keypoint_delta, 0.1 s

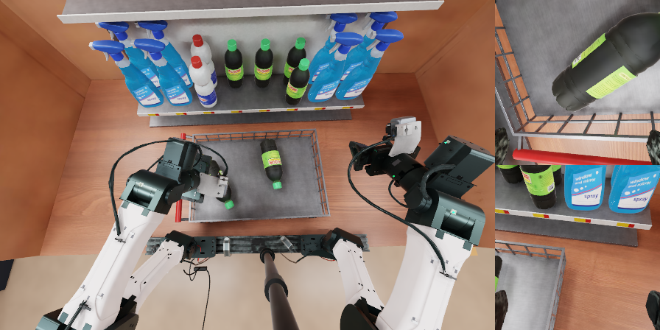R 315 479 210, -14 58 80, 99 1 16, 93. L -140 586 152, 17 92 34, -22 37 -90, 88. Camera 792, -1 95 30, 100 1 0

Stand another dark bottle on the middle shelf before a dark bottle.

R500501499494500500503499501 L518516497456496493501519474
